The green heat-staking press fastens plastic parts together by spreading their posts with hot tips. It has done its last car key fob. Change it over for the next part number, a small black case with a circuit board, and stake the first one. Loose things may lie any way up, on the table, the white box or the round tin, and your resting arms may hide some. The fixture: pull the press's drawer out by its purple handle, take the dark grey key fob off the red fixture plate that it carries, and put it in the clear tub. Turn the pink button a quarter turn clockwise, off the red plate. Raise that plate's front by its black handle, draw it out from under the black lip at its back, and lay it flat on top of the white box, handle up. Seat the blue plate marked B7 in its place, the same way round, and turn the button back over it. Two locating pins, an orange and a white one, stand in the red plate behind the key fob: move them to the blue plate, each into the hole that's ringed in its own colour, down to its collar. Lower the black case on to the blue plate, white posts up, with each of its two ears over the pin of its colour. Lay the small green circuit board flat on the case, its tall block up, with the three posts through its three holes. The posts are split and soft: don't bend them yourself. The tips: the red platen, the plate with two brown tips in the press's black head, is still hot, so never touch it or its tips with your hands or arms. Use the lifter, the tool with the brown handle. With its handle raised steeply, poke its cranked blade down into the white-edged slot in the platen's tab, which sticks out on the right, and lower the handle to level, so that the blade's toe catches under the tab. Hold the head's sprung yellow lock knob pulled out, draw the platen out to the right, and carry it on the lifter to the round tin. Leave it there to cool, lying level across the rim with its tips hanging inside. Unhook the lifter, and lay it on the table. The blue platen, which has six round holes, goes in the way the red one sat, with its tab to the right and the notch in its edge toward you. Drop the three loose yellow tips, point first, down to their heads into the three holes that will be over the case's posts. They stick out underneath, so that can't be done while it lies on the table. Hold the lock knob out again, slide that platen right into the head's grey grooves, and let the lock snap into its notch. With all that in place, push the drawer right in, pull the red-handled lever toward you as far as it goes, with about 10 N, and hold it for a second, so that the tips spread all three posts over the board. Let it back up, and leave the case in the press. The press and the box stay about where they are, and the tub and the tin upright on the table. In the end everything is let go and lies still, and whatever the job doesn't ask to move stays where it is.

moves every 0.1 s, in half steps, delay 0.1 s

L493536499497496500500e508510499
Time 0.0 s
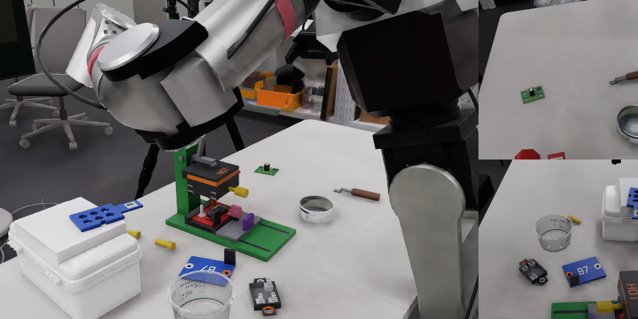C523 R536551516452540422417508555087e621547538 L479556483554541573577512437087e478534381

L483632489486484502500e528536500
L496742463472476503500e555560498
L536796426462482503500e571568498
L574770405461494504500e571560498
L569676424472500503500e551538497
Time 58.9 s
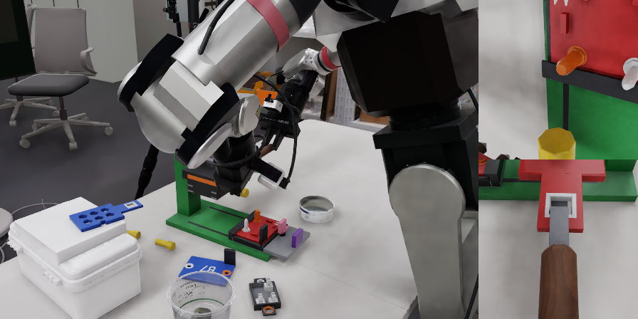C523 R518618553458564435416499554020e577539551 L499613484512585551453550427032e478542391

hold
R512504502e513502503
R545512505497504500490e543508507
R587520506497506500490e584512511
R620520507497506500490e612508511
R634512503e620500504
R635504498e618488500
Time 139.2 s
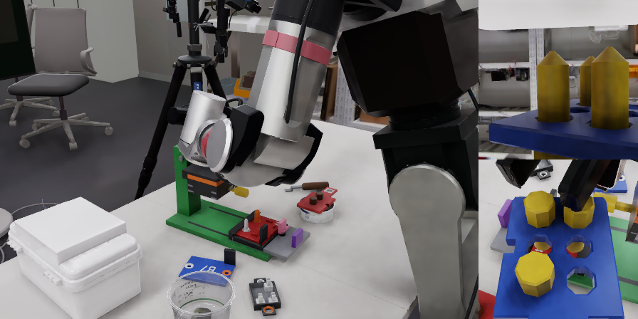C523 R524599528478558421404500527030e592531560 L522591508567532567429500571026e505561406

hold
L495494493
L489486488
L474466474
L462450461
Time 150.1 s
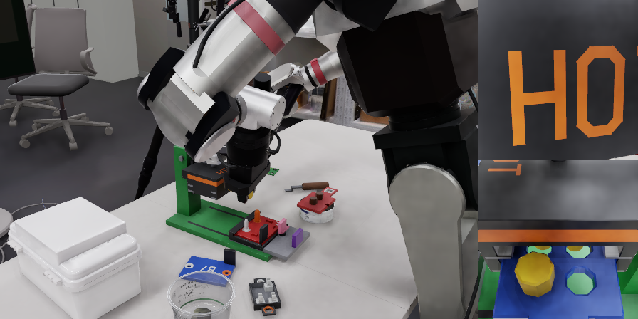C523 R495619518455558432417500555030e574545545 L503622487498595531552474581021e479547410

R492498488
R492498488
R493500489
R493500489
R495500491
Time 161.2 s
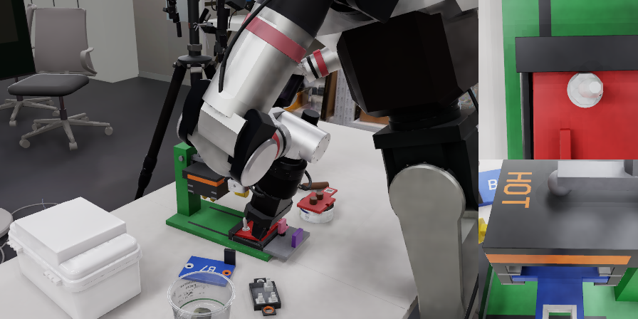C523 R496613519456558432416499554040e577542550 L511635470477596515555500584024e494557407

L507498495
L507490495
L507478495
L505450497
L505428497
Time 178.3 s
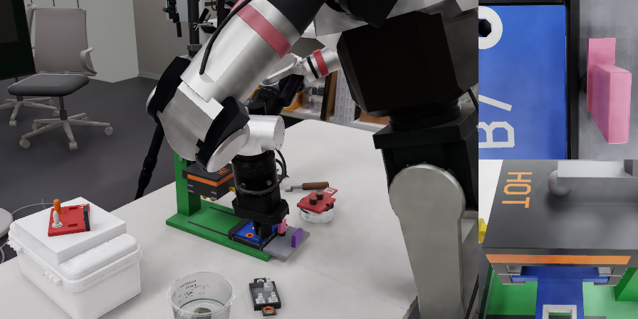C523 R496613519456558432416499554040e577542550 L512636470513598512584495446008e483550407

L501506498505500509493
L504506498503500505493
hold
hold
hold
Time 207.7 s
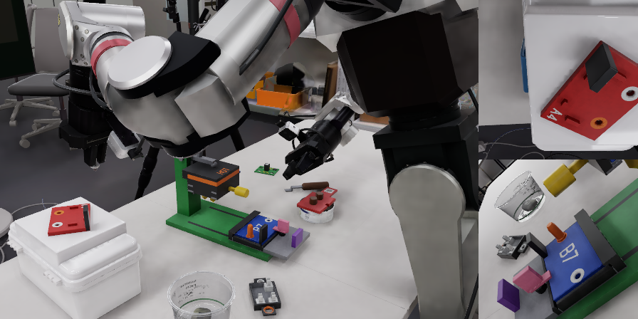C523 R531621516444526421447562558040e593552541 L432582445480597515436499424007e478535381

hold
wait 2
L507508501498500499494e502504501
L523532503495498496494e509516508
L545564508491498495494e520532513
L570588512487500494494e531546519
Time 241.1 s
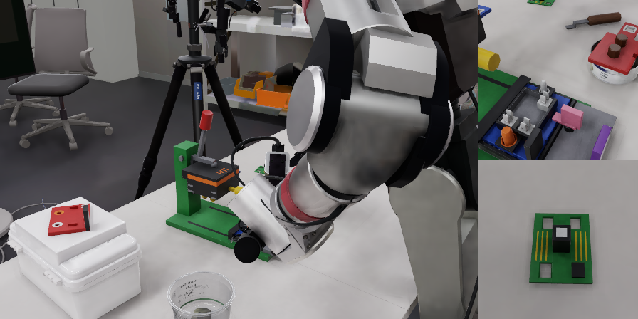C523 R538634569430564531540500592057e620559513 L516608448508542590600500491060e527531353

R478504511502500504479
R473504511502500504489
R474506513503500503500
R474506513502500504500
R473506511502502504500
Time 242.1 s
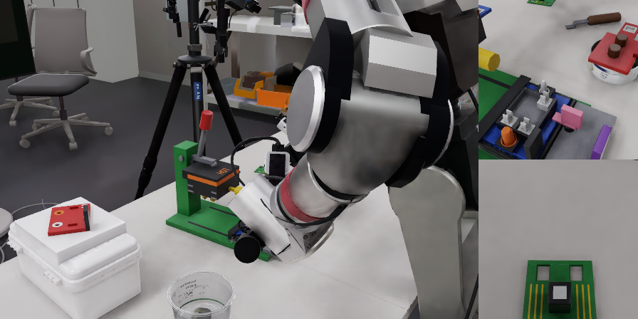C523 R526638575426558534541499591032e608561518 L516608448508542590600500491060e527531353

R476512511
R476512511
R476510511500500503500
R476510511
R481508508
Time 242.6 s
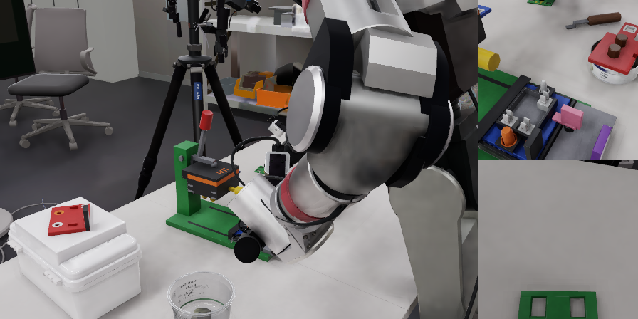C523 R520641578426558534541499591031e599563519 L516608448508542590600500491060e527531353

R485506506
R488508506
R492504504502500501475
R496500502502500501475
R498500499499500502488
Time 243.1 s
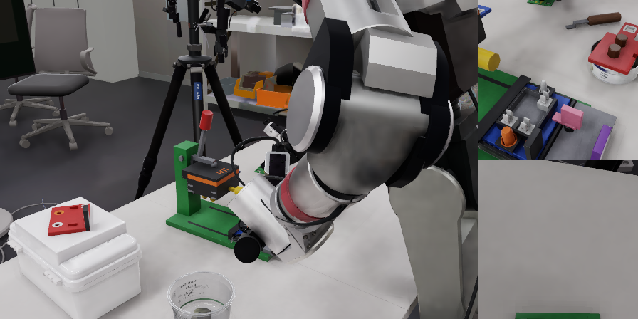C523 R517642579425557535541499591014e593563520 L516608448508542590600500491060e527531353

R498500499500500500494
R500500500500500500494
R500500500500500500494
R501470498
R502448501
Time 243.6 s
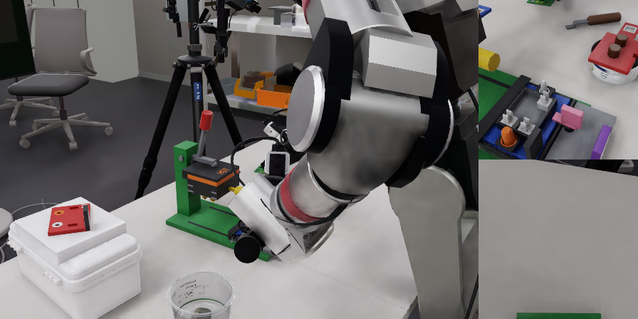C523 R517640579425557534543501590014e597562521 L516608448508542590600500491060e527531353

R501460498e562480537
R507458482501480498490e560472543
R512442469501466498490
R517446470503462500490
R515456466500462500490
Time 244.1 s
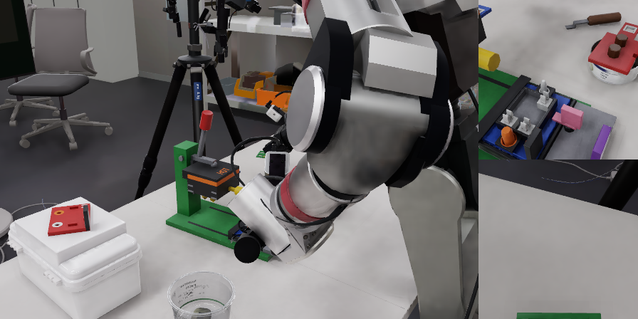C523 R519626574420557519523499597014e611556529 L516608448508542590600500491060e527531353

R515456471500464500490
R515454471501462498490
R510474485500478500490
R503492500
hold
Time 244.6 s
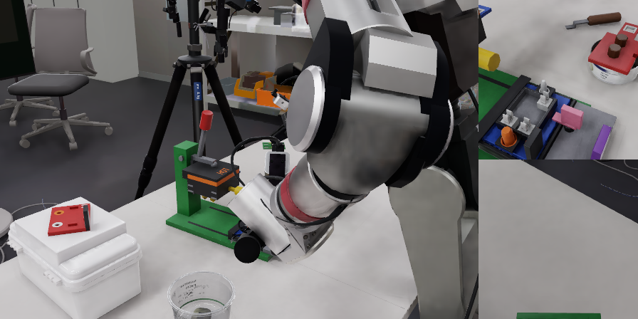C523 R521618568418557500499499600014e617552533 L516608448508542590600500491060e527531353

hold
hold
R479506440497482497490e492508491
R445514307493442497490e474526471
R430506217494416498490e458540453
R456494274498432499490e464530458
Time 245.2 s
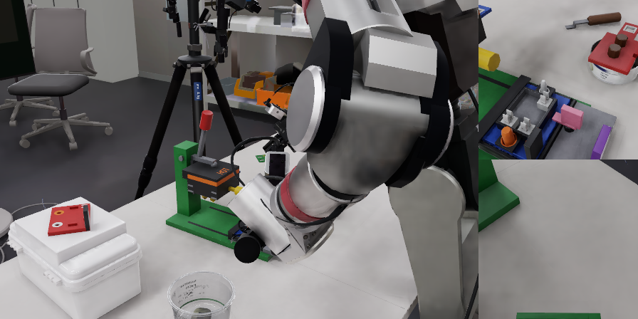C523 R513621534425559469464503593014e614555530 L516608448508542590600500491060e527531353

R483492407500472500490e483512483
R496498486
hold
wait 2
R495516452502482501490e481512485
R485538337503444503490e437532447
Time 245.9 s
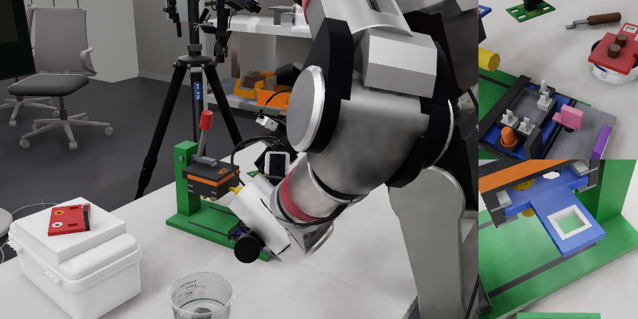C523 R510621519431559457448502586014e607560523 L516608448508542590600500491060e527531353

R483538247501416506490e406540416
R489514291499430507490e421526429
R496500412497470503490e464508468
R500500484500494500490
hold
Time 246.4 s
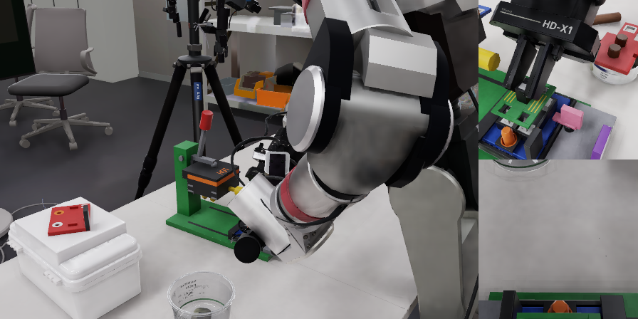C523 R509626481455557431416500555014e594565512 L516608448508542590600500491060e527531353

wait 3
R500502500
hold
R502504501
R499506502e497496523
R499504502497500500490e497494526
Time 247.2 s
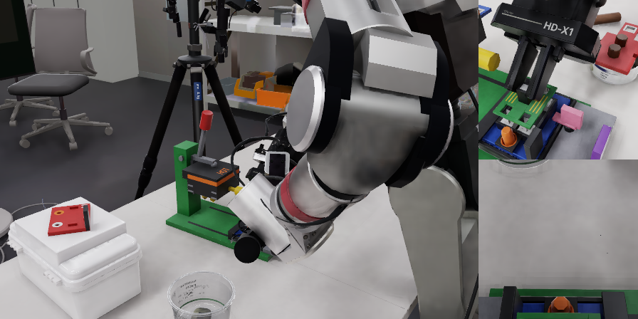C523 R508627480455557431416500555014e594565512 L516608448508542590600500491060e527531353

R502506504
R500506503
R499504502
R499502502
R497502500e497496516
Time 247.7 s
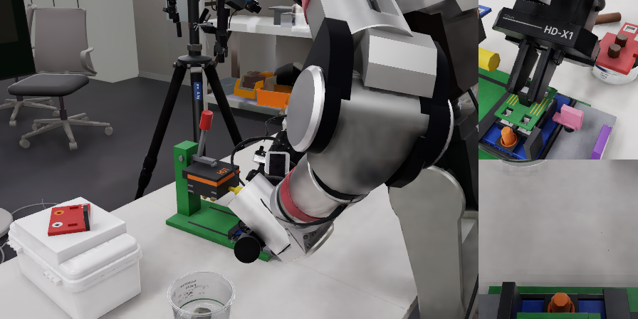C523 R509628481456557431416500554014e594564515 L516608448508542590600500491060e527531353

R497504500e497496520
R500506503
R500506503
R500506503
R499506502
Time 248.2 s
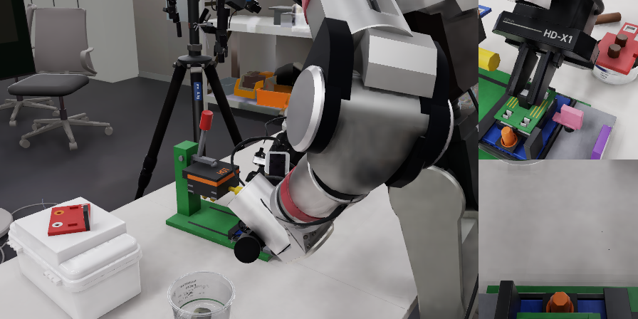C523 R509629481456557431416500554014e593564517 L516608448508542590600500491060e527531353

R497504500
R499504502
R499506502e496496515
R497506503e495496516
R500506503
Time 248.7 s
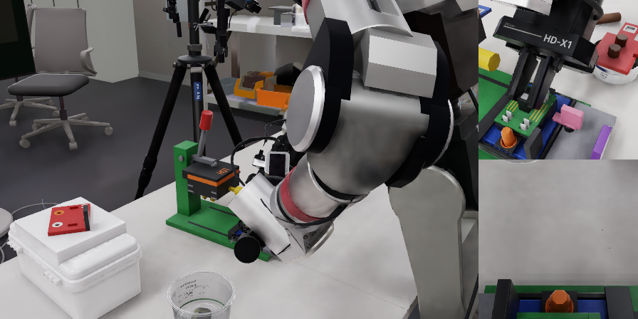C523 R509631481455557431416500554014e592563518 L516608448508542590600500491060e527531353

R499504502
hold
hold
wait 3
R500500500500500500514
R500500500500500500509
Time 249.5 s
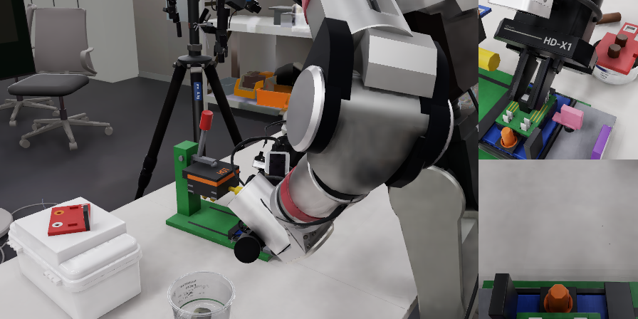C523 R509631481455557431416500554016e592563519 L516608448508542590600500491060e527531353

R500500500500500500505
hold
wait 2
R505494507
R509488515
R525474536
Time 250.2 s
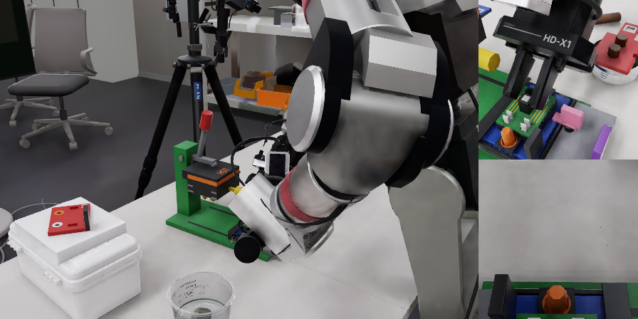C523 R509630482455557431416500554022e595562520 L516608448508542590600500491060e527531353

R535460552
R555454531
R570452500
R580454487
R577452490
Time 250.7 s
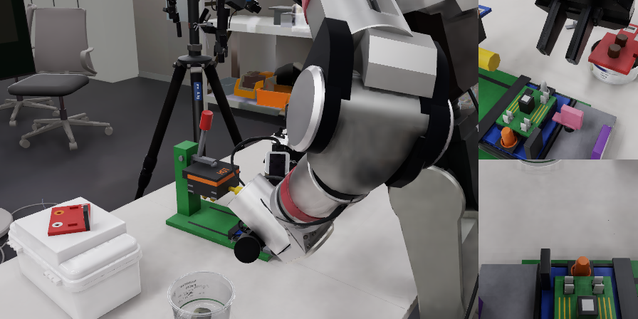C523 R523617487455556431416500554022e610558525 L516608448508542590600500491060e527531353

R576452492
R576454492
R574454491503500500500
R576452489
R545472495
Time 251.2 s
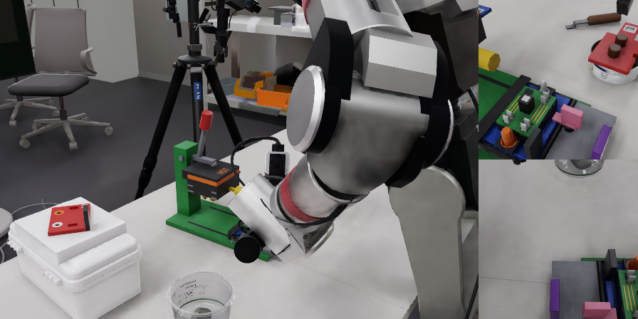C523 R542604484455557431416499554022e628550525 L516608448508542590600500491060e527531353

R514494498
hold
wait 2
R498516499501502498500e496506492
R489554491504506498500e486524473
R481596472505506497500e469542452
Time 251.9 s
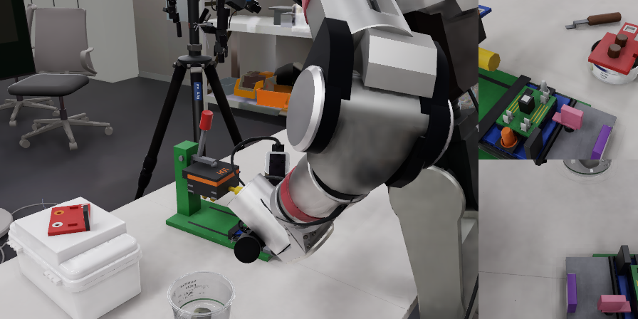C523 R543609484454558433417499556022e630550521 L516608448508542590600500491060e527531353

R480616448508502493500e455550438
R485614429508498493500e449548436
R491592426504494495500e456536444
R497556446503494497500e468522464
R499520479e488508486
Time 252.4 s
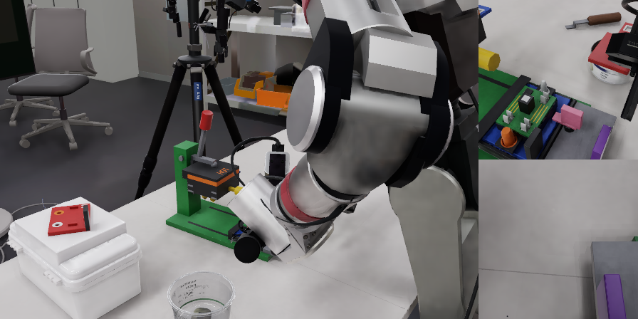C523 R540634469458564436416500555022e622559509 L516608448508542590600500491060e527531353

R500504497
hold
hold
hold
R493508497500500500489
R482514493500500500489
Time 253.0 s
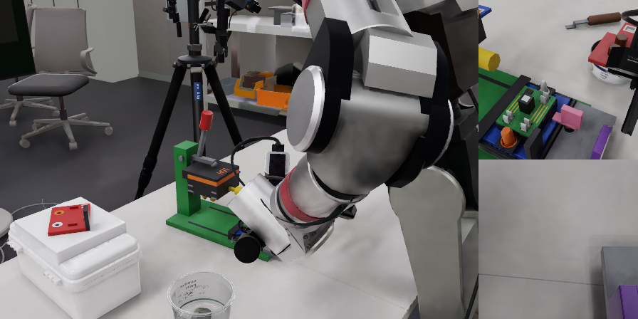C523 R539635468458564436416500554017e619560507 L516608448508542590600500491060e527531353

R476516491500500500489
R478516490500500500494
R477510500500500500494
R477502510
R476500514
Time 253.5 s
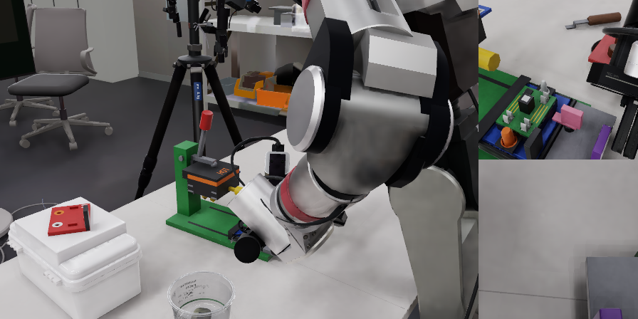C523 R533638468458564436416499555000e614562507 L516608448508542590600500491060e527531353

R476500514
R472498519
R475498516
R475498516e478502524
R473498517e477502525
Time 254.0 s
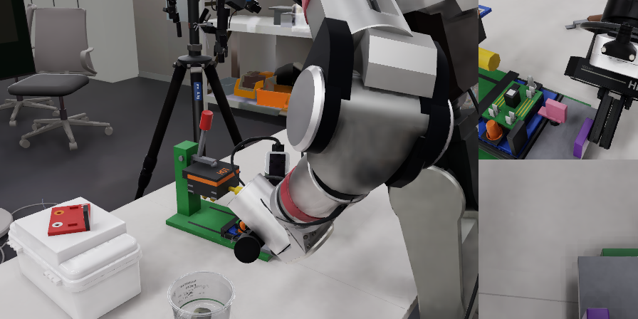C523 R528638471458564435416500554000e608563510 L516608448508542590600500491060e527531353

R472498519
R473498517
R473498517
R472498519
R472498519
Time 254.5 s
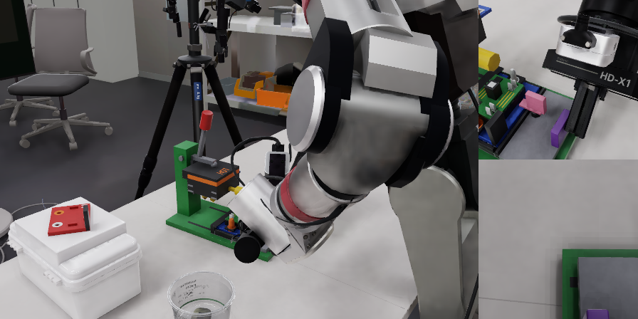C523 R522638475458564436416500554000e602564513 L516608448508542590600500491060e527531353

R473498517
R473498517
R475498516
R477498515e478496521
R480498512e481496521
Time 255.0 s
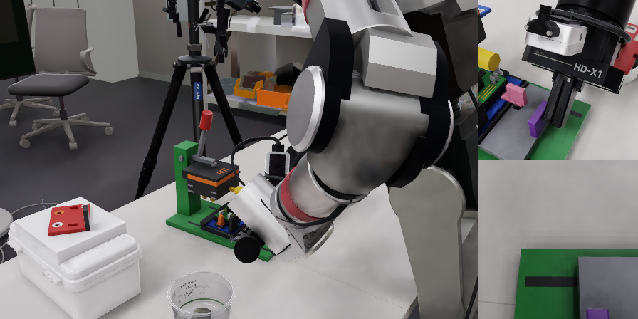C523 R516638478458564435416500554000e597564515 L516608448508542590600500491060e527531353

R482500513
R487500510
R488498508
R485498509
R484498510
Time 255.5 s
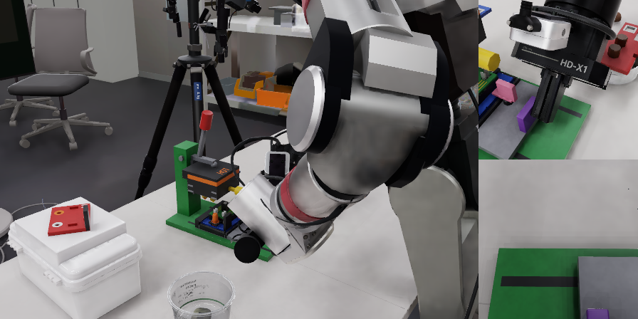C523 R513638481458564436416500554000e593563518 L516608448508542590600500491060e527531353

R485498509
R488498508
R489498507
R489498507e490496515
R489498507e490494515
